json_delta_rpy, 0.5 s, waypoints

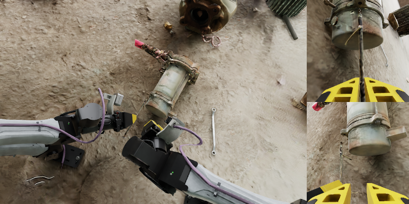R 175 -19 157, 77 23 -60, -14 -85 -50, 17. L 199 71 93, 56 -74 -38, -19 -56 81, 5. Camera 0 -13 747, 40 4 -91, 30 -95 9

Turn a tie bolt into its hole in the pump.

{"right": {"position": {"x": -24.2, "y": -8.2, "z": -5.2}, "rotation": {"roll": -8.3, "pitch": 1.8, "yaw": -0.4}, "grip": 0.19}, "left": {"position": {"x": 3.5, "y": -3.3, "z": 1.1}, "rotation": {"roll": -1.1, "pitch": 0.0, "yaw": -0.8}, "grip": 0.00}}
